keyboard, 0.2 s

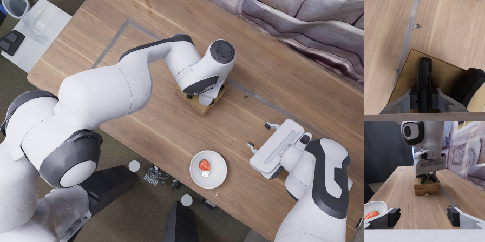R 273 791 56, -61 54 58, 69 0 72, 77. L 113 859 264, 1 100 1, -30 1 -95, 19. Camera 961, 1 99 13, 100 -1 0

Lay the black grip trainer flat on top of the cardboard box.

L> f1 x6
